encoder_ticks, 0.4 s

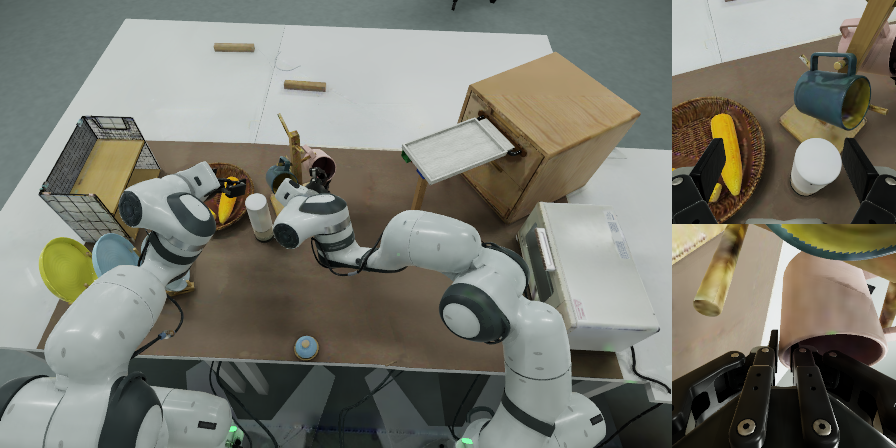R joints 21 38 32 -85 -93 117 -1, 675 91 173, 88 -21 -43, 47 23 85, 12. L joints -6 -24 0 -142 -57 162 64, 573 338 287, 74 -28 -61, -35 -93 0, 88. Camera -119 21 1126, 55 3 -83, 5 -100 -1
2287,2481,2408,1076,985,3379,2034,12,1975,1778,2043,432,1401,3894,2778,88

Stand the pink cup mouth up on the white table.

2235,2397,2422,983,1017,3415,2013,0,1975,1778,2043,432,1401,3894,2778,88
